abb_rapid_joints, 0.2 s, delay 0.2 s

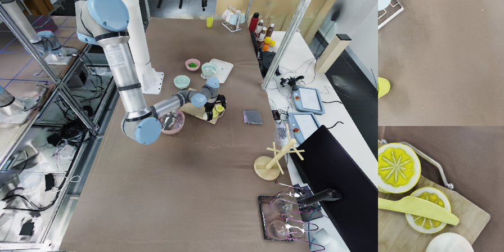R joints 46 -72 93 -77 120 44, 507 -368 41, 0 0 -100, 17 -99 0, 80. L joints -92 -84 -104 -90 -134 7, 469 805 271, 11 4 -99, -20 -98 -6, 88. Camera 408 -1129 1009, -2 57 -82, 100 5 1
T_ROB_R: MoveAbsJ [46.4,-71.9,92.6,-76.5,120.0,43.7], vmax, fine, tool0;
T_ROB_R: g_MoveTo 80.2;
T_ROB_L: MoveAbsJ [-91.9,-84.2,-104.4,-89.8,-133.9,7.0], vmax, fine, tool0;
T_ROB_L: g_MoveTo 87.6;

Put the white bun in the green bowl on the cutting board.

T_ROB_R: MoveAbsJ [45.9,-71.7,91.8,-75.7,119.8,44.0], vmax, fine, tool0;
